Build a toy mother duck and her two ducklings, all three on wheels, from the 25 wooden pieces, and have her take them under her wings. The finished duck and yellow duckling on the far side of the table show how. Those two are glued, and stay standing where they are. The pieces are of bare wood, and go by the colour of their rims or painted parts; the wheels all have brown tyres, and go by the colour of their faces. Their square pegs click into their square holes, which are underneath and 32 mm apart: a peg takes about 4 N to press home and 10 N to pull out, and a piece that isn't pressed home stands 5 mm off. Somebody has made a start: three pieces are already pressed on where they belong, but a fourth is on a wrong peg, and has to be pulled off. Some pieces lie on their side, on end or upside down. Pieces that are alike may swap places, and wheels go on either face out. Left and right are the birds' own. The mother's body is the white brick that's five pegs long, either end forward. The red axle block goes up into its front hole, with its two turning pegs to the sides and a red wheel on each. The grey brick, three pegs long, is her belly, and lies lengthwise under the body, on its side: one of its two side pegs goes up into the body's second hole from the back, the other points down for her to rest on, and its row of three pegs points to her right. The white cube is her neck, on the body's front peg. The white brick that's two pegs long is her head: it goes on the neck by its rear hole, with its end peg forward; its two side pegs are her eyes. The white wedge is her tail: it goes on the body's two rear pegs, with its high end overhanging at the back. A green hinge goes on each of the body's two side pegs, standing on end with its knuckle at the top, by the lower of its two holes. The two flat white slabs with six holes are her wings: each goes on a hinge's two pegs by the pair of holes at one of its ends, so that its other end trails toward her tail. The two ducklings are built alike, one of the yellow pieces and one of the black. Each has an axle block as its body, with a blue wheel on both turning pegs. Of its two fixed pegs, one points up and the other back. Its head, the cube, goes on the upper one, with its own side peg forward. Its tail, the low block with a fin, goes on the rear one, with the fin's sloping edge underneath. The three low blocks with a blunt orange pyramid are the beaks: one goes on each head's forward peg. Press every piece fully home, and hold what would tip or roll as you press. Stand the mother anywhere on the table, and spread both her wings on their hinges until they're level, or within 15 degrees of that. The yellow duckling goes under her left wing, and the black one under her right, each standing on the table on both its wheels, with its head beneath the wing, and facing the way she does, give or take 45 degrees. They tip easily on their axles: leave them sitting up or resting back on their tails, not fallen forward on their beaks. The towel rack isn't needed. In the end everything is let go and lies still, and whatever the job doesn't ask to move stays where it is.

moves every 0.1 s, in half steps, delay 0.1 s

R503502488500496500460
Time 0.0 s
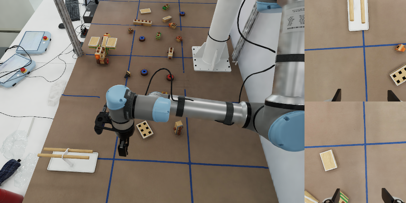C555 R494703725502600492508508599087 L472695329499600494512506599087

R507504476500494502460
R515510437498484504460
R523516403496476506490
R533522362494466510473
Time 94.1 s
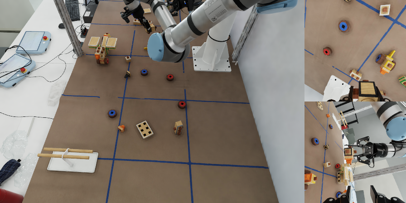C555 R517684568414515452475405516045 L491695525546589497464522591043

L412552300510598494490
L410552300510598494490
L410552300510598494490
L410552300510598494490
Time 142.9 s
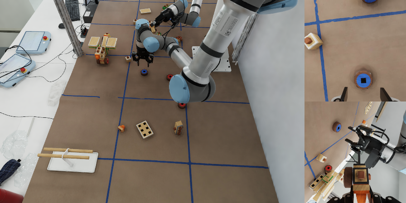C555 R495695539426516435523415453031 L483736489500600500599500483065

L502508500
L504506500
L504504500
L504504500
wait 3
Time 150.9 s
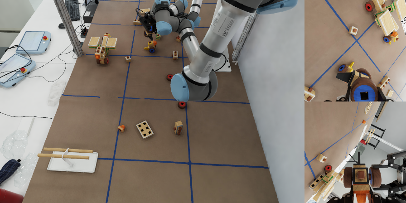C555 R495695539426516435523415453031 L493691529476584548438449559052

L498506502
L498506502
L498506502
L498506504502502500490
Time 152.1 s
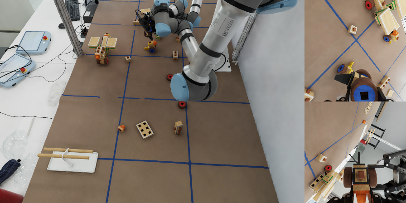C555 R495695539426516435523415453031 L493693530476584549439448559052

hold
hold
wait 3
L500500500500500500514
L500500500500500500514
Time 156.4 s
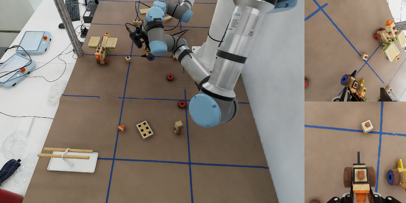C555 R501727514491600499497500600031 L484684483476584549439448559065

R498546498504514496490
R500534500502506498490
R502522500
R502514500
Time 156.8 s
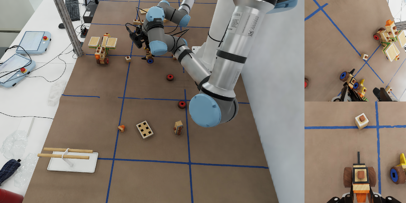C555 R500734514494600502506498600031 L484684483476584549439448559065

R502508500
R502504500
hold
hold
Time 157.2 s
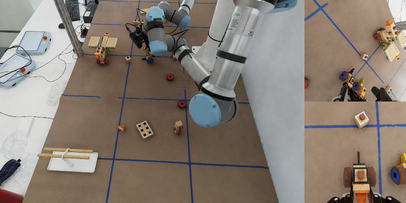C555 R501735514494600502506498600031 L484684483476584549439448559065

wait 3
R500504500
R500508500
R500514500
R498520498
R498522500
R500524500
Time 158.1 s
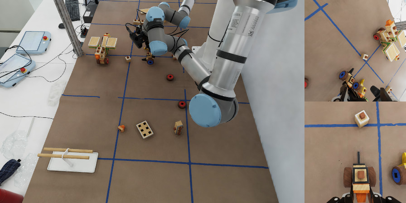C555 R501736514494600502506498600031 L484684483476584549439448559065

R500520500
R500518500
R500514500
R500510500
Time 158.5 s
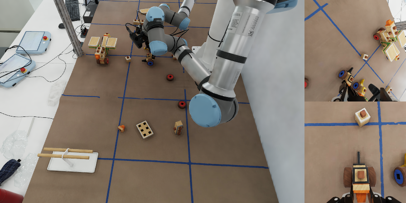C555 R501739514494600502506498600031 L484684483476584549439448559065

R500508502
R500504502
hold
hold
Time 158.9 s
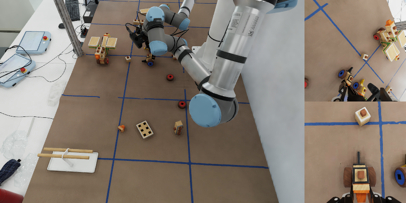C555 R501739513494600502506498600031 L484684483476584549439448559065

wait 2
R500502502500500498514
R500500500500500498514
R500500500500500498514
R498498500500500498514
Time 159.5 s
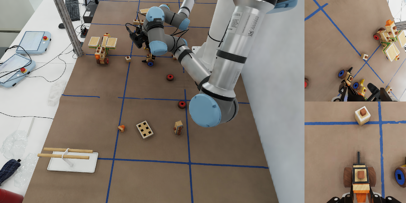C555 R501740514494600502506498600035 L484684483476584549439448559065

R498492500500500500510
R496486498
R500466498
R502444496
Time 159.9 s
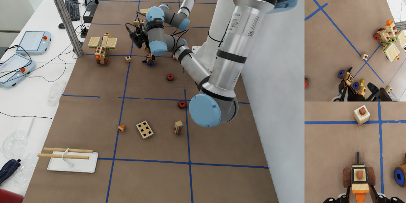C555 R501740514495600502506498600045 L484684483476584549439448559065

R494422496500480502500
R488406499500458502500
R474418501500426504500
R464434506500402506500
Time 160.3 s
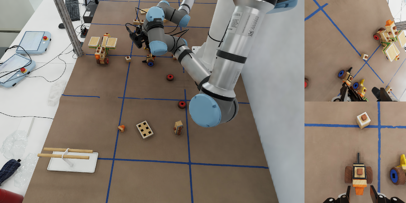C555 R500732514494600502499498600045 L484684483476584549439448559065

R456456508502384508500
R450472508504372510500
R449486513507368512500
R447494513509366514500
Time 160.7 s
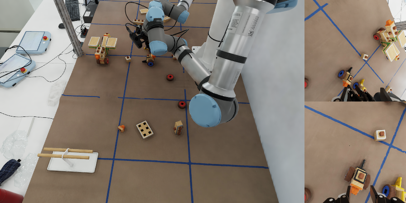C555 R496726515491600500456497590045 L484684483476584549439448559065

R445498513509364514500
R445502515511364515500
R445504515513364515500
R445504515515366517500
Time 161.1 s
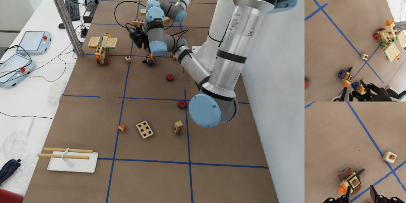C555 R489725516487599496411490545045 L484684483476584549439448559065

R445506515515366519500
R445506515517366519500
R445506515519366521500
R445506515519366521500
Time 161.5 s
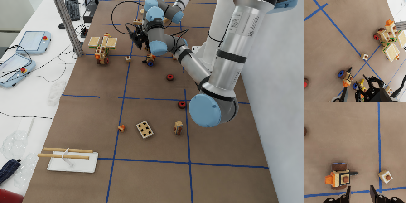C555 R483726518483598494402482497045 L484684483476584549439448559065

R445504515521368523500
R445504515523368523500
R445504515525368525500
R445506515525368527500
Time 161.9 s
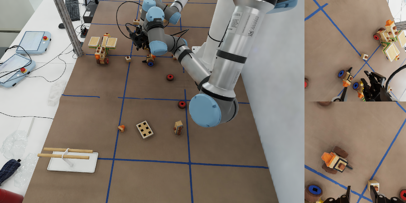C555 R477726519478597491420477444045 L484684483476584549439448559065

R445506515527368527500
R445506515527370529500
R443508515529370529500
R443510515532370531500
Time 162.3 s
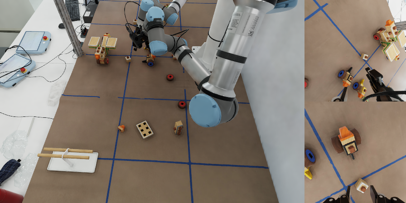C555 R470727521473596488465479409045 L484684483476584549439448559065

R441518513534372532500
R438524511534374532500
R444534507527400527500
R452542502521424521500
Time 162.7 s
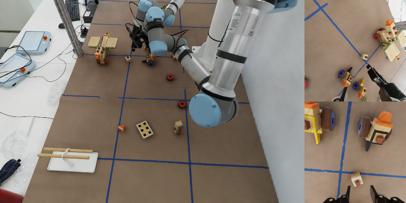C555 R463729522469594485519490402045 L484684483476584549439448559065

R464538500515452513500
R476530495508472508500
R484518495504486504500
R490510496502494502500
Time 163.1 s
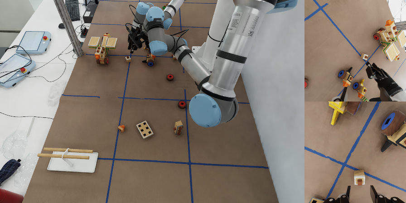C555 R459734522467593483543499410045 L484684483476584549439448559065

R494504496
R496500496
R498498496
R498498498
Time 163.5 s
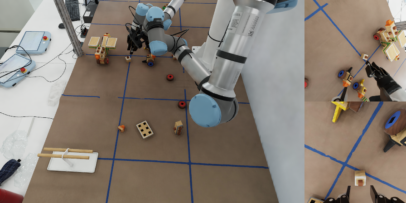C555 R458735522467593483545500411045 L484684483476584549439448559065

R498496498
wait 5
R498508496
R494516492500498502500
R487532489
R483548485
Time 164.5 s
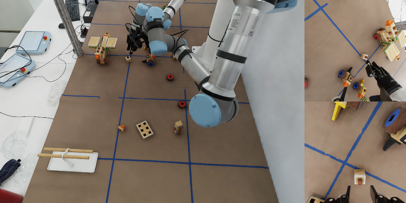C555 R457735522466593483545500411045 L484684483476584549439448559065

R481558483
R481566483
R483562485
R487558487
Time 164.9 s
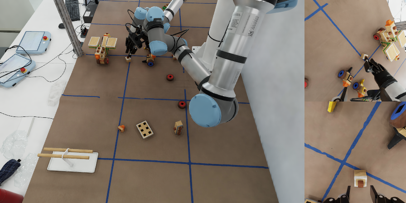C555 R454741520466592483545501411045 L484684483476584549439448559065

R492546490
R494538492
R498528494
R500520496
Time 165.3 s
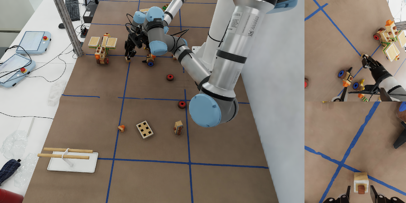C555 R452746519466592483546501411045 L484684483476584549439448559065

R502514496
R504510498
R506508498500500498460
R506506498500500498460
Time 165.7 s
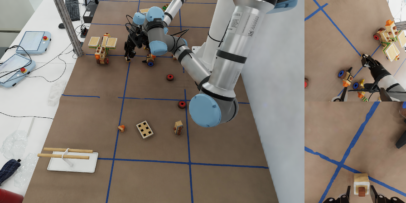C555 R452748519466592483546501411045 L484684483476584549439448559065

R506504498500500498460
R504502498
R502500500500500500468
R502500500500500500468
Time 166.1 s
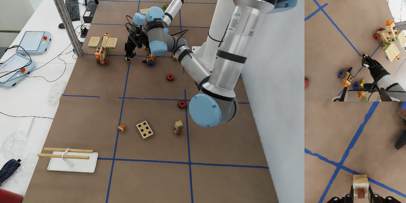C555 R452748518466593483546500411031 L484684483476584549439448559065

R502500500500500500468
R502494500
R500490500
R500470502
R498450506
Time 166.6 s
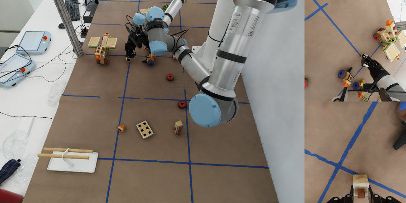C555 R453748518466593483546500411031 L484684483476584549439448559065

R506430536500516500490
R511414566500530502490
R525418611500556502490
R539424648500578502490
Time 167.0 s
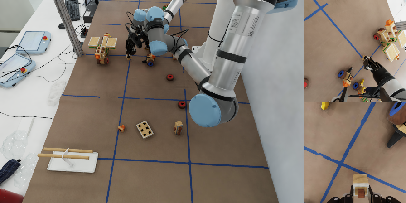C555 R454741520466593484541500409031 L484684483476584549439448559065

R549440680500594502490
R556454700500604502490
R562464709500610502490
R566472713502612502490
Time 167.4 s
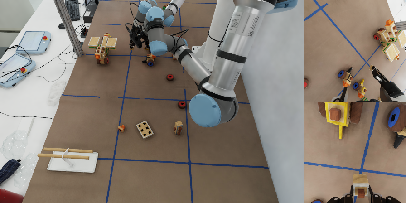C555 R460734539463593498506500400031 L484684483476584549439448559065

R569476715502614502490
R571476715502614502490
R569476717502614502490
R567474717500614502490
